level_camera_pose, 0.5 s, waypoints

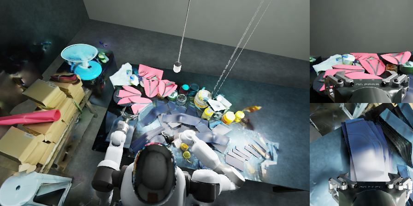R 55 1297 426, -65 74 17, -41 -53 74, 102. L -168 1146 646, 22 24 95, 97 2 -23, 102. Camera 1346, 1 86 52, 100 -1 0
R514824357435574517459447574102 L458786412522524595597502477102

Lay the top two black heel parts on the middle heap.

R510830359435574517459447574102
